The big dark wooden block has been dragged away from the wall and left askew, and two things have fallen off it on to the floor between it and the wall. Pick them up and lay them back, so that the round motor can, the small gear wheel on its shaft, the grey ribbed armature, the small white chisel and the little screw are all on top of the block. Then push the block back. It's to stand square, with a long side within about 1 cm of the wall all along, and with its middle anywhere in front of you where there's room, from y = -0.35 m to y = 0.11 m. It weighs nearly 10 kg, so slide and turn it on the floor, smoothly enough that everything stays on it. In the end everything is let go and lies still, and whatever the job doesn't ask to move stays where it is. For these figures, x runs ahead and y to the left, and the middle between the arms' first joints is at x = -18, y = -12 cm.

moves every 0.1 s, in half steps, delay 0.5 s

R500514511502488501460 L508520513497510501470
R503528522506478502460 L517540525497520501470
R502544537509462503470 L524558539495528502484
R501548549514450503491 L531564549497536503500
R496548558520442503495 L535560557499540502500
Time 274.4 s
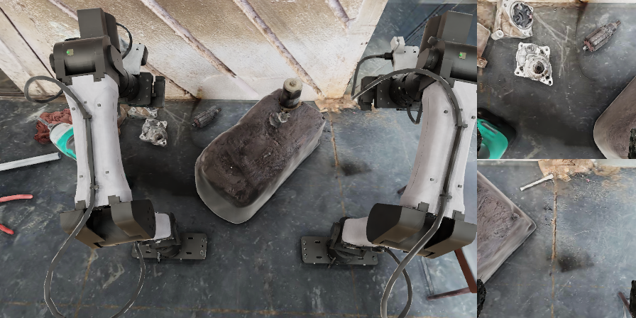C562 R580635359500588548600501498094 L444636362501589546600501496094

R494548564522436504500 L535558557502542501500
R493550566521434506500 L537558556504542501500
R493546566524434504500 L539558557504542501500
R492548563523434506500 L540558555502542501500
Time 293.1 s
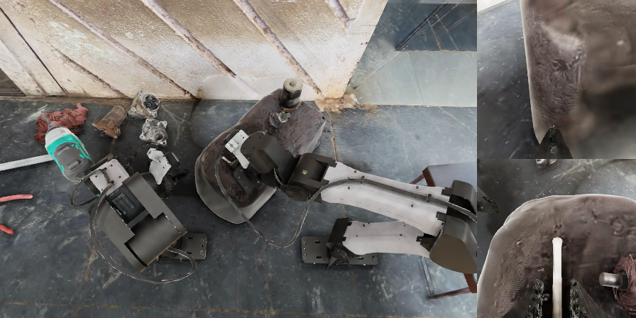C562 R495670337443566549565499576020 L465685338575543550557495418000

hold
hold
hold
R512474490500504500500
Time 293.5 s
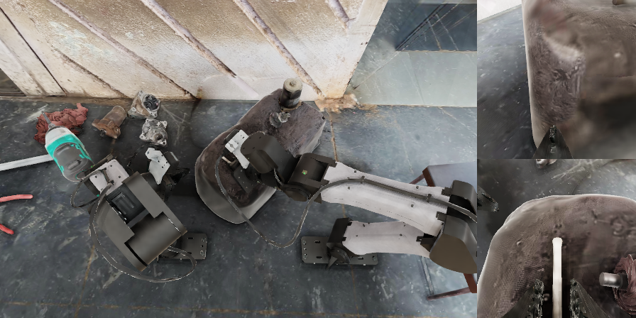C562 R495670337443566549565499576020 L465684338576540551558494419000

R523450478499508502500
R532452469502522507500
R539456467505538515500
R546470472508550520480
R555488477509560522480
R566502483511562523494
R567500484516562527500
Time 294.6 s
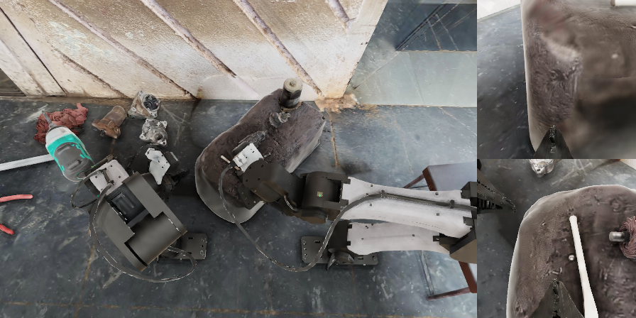C562 R499665325447559561577503564000 L466684338576540551558492419000

R561482494534526529500
R562486486539518529500
R562514486541510521500
R558532491541508517500
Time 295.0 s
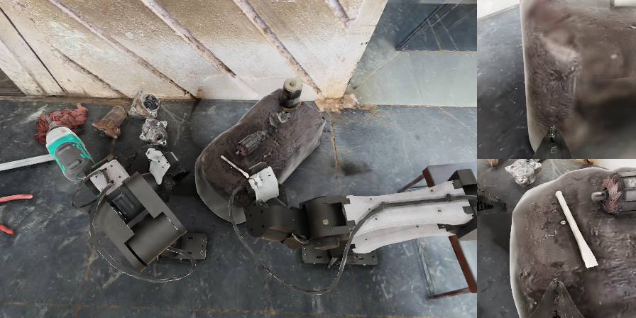C562 R504667318451545574585509551000 L466684338576540551558492419000

R545522504532510511500
R527520514525514507500
R516524521521518501500
R512532521518516496500
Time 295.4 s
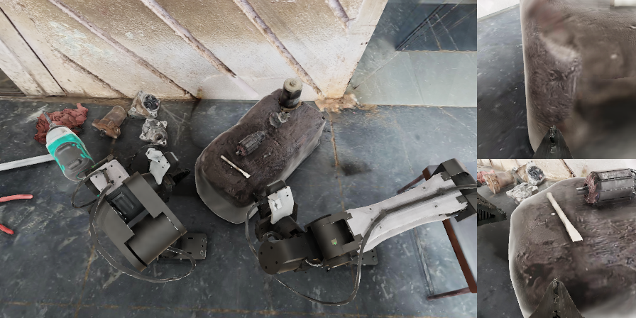C562 R509668314448531580585513551000 L466684338576540551558492419000

R507522515513514498500
R505514517508514501500
R502506518507514505500
R500504517506514502500
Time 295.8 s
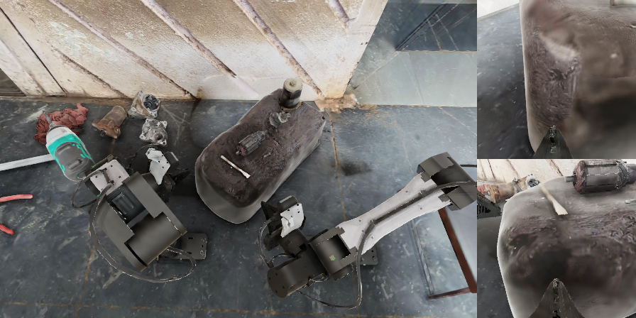C562 R514676312448519584586509551000 L466684338576540551558492419000

R499502515506512502500
R500502513507510498500
R498502512504510499500
R496502511504510499500
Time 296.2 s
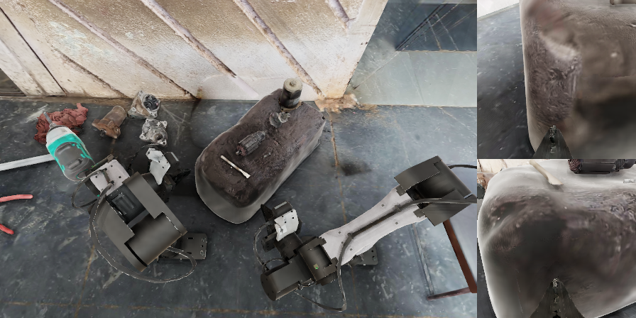C562 R514682313453519586588503548000 L466684338576541551558492419000

R497498509504508499500
R495494507502506501500
R496488505501506503500
R498488506
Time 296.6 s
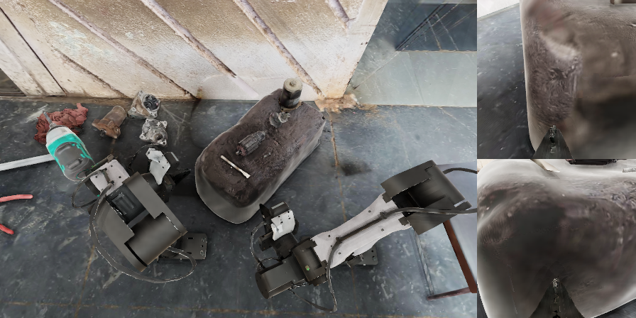C562 R513685314456519588590502544000 L466684338576541551558492419000

R498488506
R500488506505504498500
R502490505505504498500
R503494503506502496500
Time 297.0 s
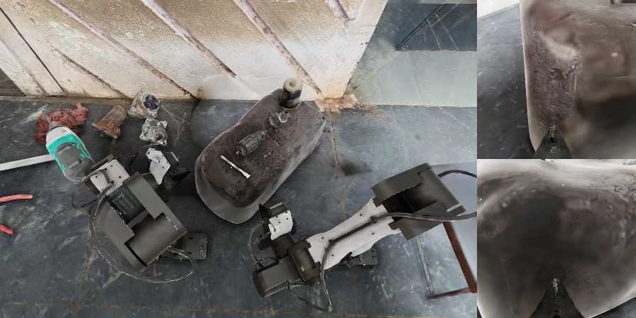C562 R513686315458519589591501542000 L466684338576541551558492419000

R505494504506502496500
R505496504
R503494503
R502494501
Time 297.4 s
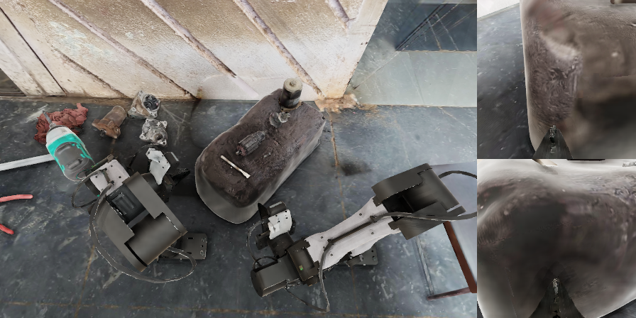C562 R512686315459519589591503541000 L466684338576541551558492419000

R500496500
hold
hold
hold
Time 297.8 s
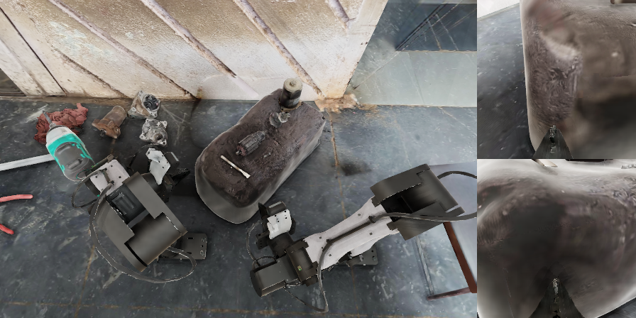C562 R513686315460519590591501541000 L466684338576541551558492419000

hold
R491498501
R484498503498496499500
R483498505
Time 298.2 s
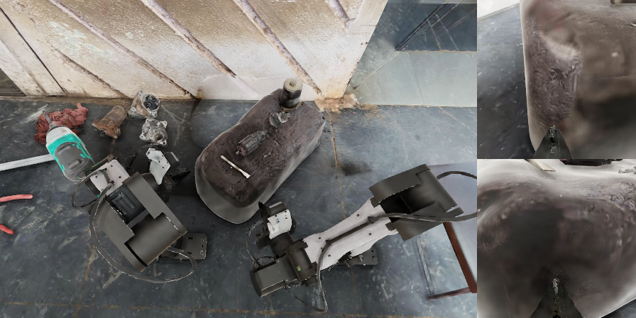C562 R513685315460517590592500540000 L466684338576541551558492419000

R487500508
R484500509496498505500
R479500512492502510500
R470496513489506517500
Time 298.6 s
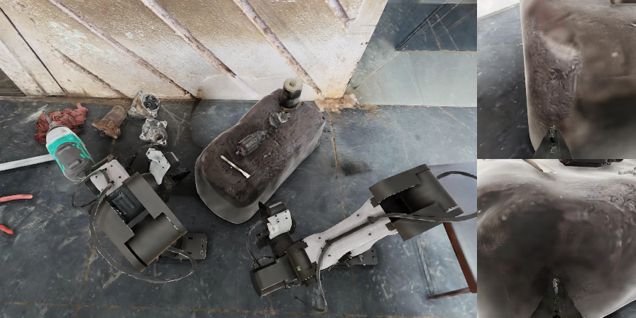C562 R512685316461517590592500540000 L466684338576541551558492419000

R463492514486506522500
R454488515484508526500
R447484517483508530500
R445484518484508526500 L499498502
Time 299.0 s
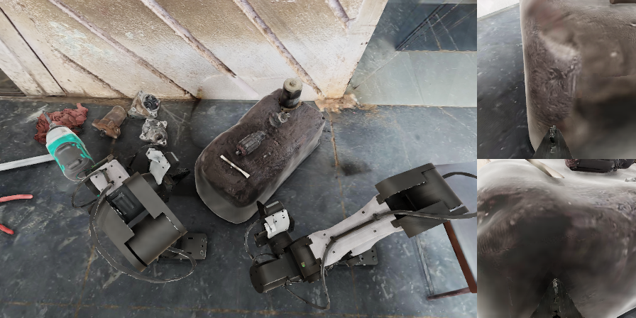C562 R511684316459516590591497542000 L466684338576541551558492419000

R442484520485506524500
R444486520486504522500 L498498506503500499500
R444486520488504521500 L497498508
R443486522489502519500 L495498513503500497500
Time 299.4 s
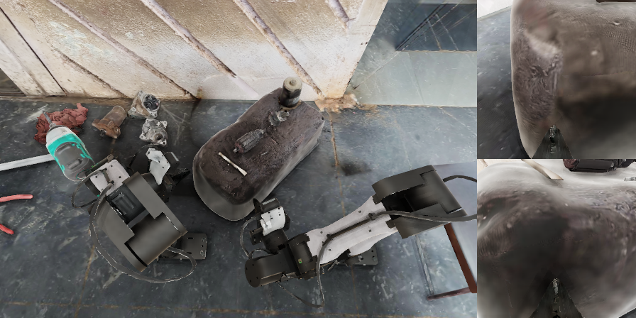C562 R509684318462516591592500539000 L466684338576541551558492419000

R443486524489502519500 L496498518504500495500
R444488525489502519500 L494496523505500493500
R444488527489502519500 L492494529505498491500
R445488529489502517500 L489490536506498489500
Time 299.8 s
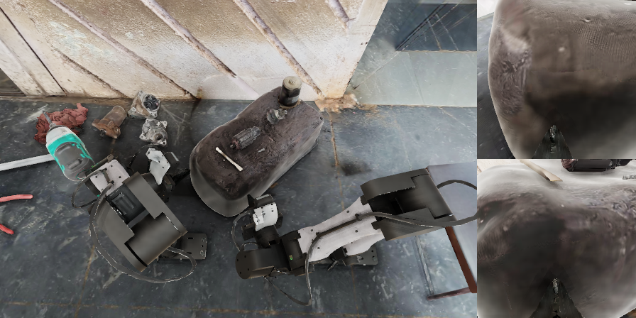C562 R505684321466516593594503534000 L466684338576541551558493419000

R445488529489502517500 L486488544506498489500
R446488532489502517500 L489486547507500487500
R448488532489502517500 L491486550508500488500
R449488535489502517500 L493484550511500487500
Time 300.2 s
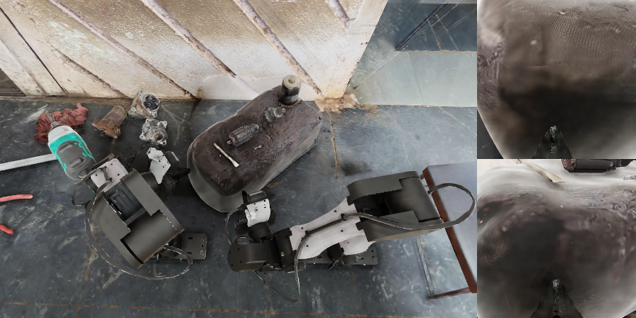C562 R501684324470516594595503530000 L465685339577540550557493418000

R500500500500500500500 L500500500500500500500
R500500500500500500500 L500500500500500500500
R501496503 L502500494
R499496504497502508500 L504502495
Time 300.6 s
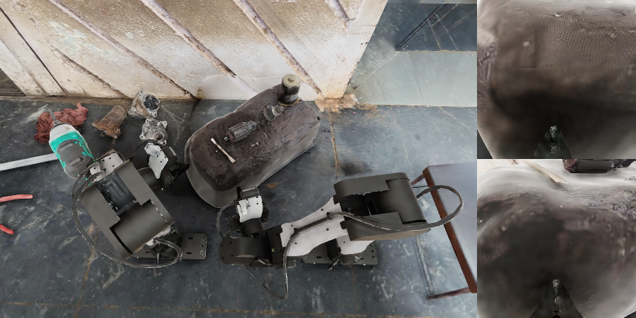C562 R499684326473515595596503527000 L464685344578538550557493418000

R495496496497498508500 L504502495
R494494498497498508500 L504502495
R494496498498498506500 L504502495
R487496500495498507500 L505502493492500497500
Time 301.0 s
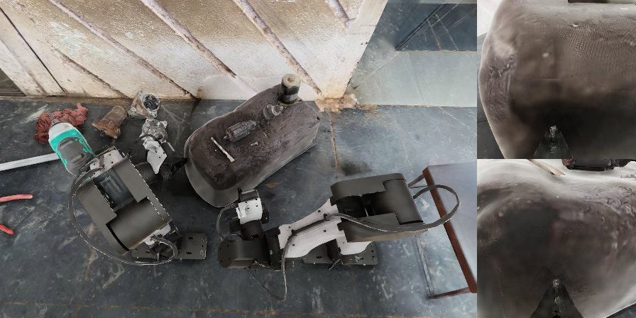C562 R500685326475515596597498526000 L463684347577537552556497418000

R480494501495496507500 L503504491488500498500
R475496504495496509500 L499504491486500497500
R472498507494496511500 L498502495486500497500
R461496507489494517500 L494498500488500498500
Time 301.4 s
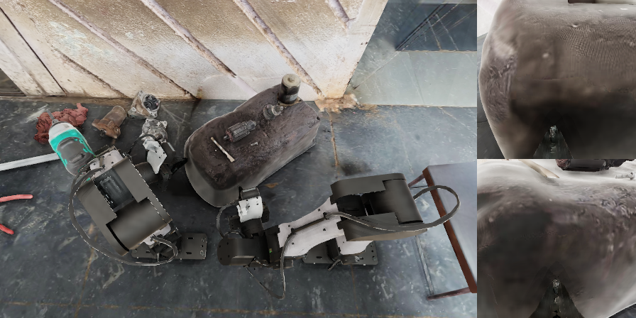C562 R500685326476515596597500524000 L463684347577537552556497418000

R452494504486492522500 L492498506488500498500
R441490504482488527500 L492496510488498498500
R430484505479486535500 L492496512489498496500
R421478506478486539500 L490496516489500496500
R413474507476484542500 L487498519489500496500
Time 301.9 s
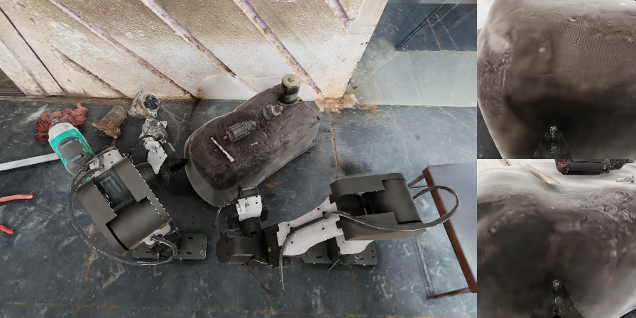C562 R499684327477514596597502523000 L463685346577539550556494417000

R407470509478484543500 L485498524489500496500
R405468511478482543500 L487498525489500496500
R409468510481484540500 L487498525491500497500
R413470511485484537500 L487500525491502497500
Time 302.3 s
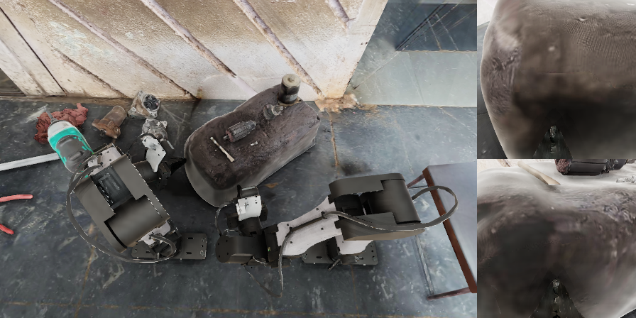C562 R499684327477514596597502523000 L462685347577540549557492418000

R418470511486484533500 L489500526492502497500
R421472514487484531500 L491500526493502495500
R422472515487486529500 L496502524493502495500
R422472517489486530500 L496502522493502495500
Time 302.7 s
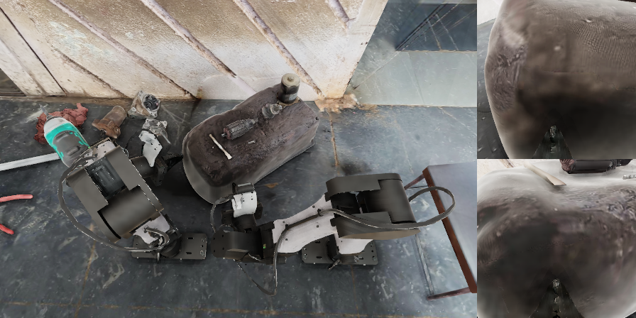C562 R495683329476517596597508523000 L459685350577541548557489418000

R424472517489486530500 L503498520493504491500
R426472518489486530500 L507494515494504487500
R427472519490486528500 L519486511493506478500
R429472521490488528500 L530478506490508469500
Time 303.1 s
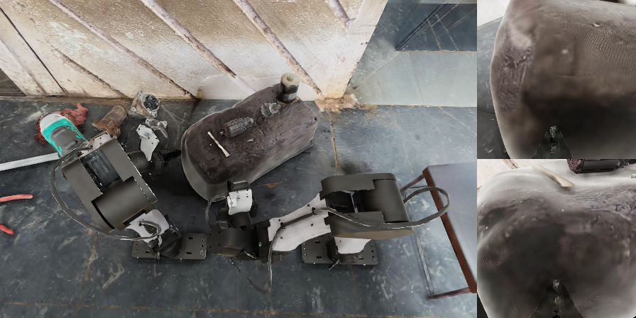C562 R492683330476517596597509523000 L458684353578541547556487418000

R434476519491488526500 L539472503488508462500
R440478519491488524500 L542468500487508459500
R454484511493490519500 L548468496488506457500
R466490507493490513500 L558466491486508455500
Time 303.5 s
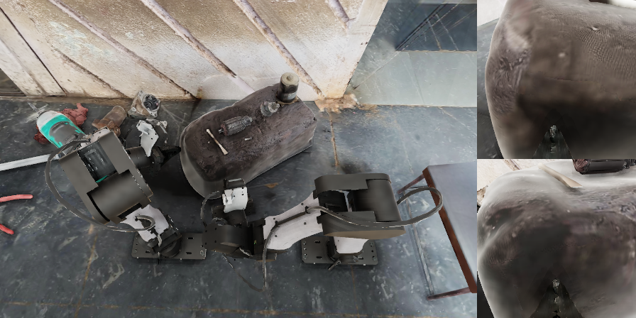C562 R489683331476516596597510522000 L458684356580541544554484417000

R482496504496492505500 L567466490485510452500
R496504501498494499500 L575466491483510452500
R509510499500496494500 L580468490483512452500
R522516497502496488500 L581470487485514454500
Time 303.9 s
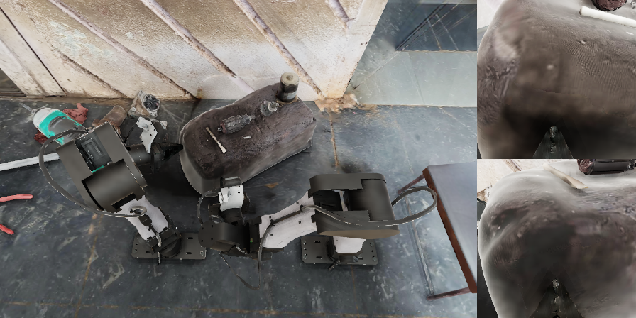C562 R488683332477516596597510522000 L459683357584536541550478416000

R525516496502498488500 L579476488484514456500
R527512497501498492500 L575480487484514462500
R520502499 L569484486486514467500
R500500500500500500500 L500500500500500500500
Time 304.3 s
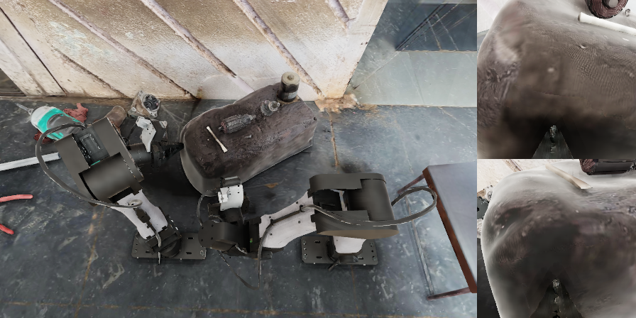C562 R488683332477516596597509522000 L460683358586531540548475416000

R500500500 L500500500500500500500
L496494494
L498494495
R496500499 L499494496
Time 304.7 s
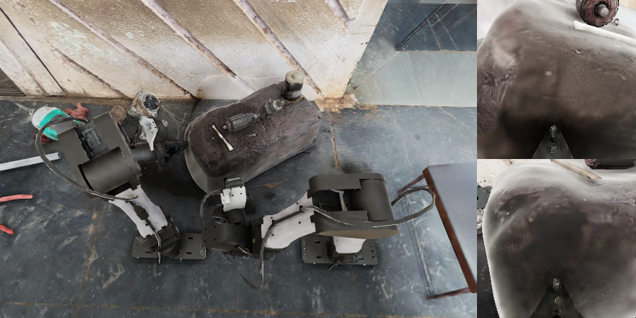C562 R490685332478516596598505521000 L463682359589525538544472415000

R496500499 L499494497
R496500499 L499496497
R496500499 L499496497
R496500499 L491498501498494499500
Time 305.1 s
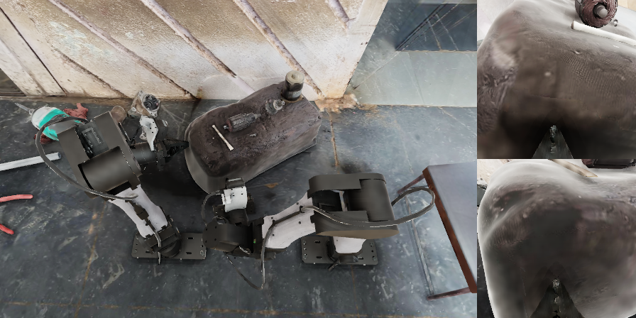C562 R491685333479516596598503521000 L464682358589525537543473414000

R496500499 L485500505499488502500
L479502512501482503500
L478504515503480503500
L480508520503482503500
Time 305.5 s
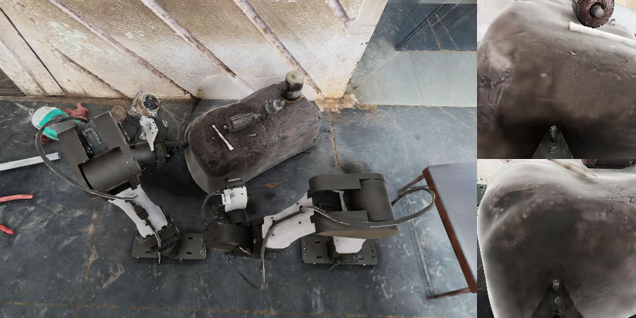C562 R491685333479516596598503521000 L464681358590525537543474414000

L480510527504484501500
L486510527504488499500
L491506524504490499500
L498504518504494499500
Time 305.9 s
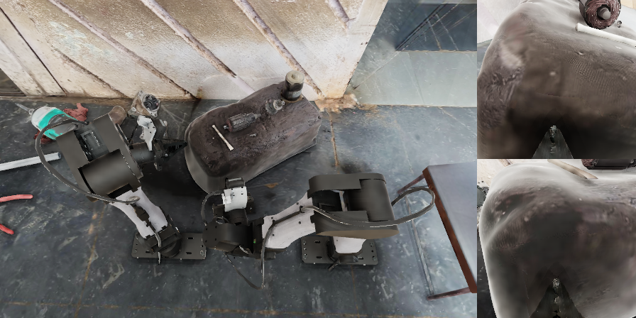C562 R491684333479516596598505521000 L461681359587526542548474416000

L506500513507498498500
L518496504506502496500
L529494497503506492500
L539490491502510488500
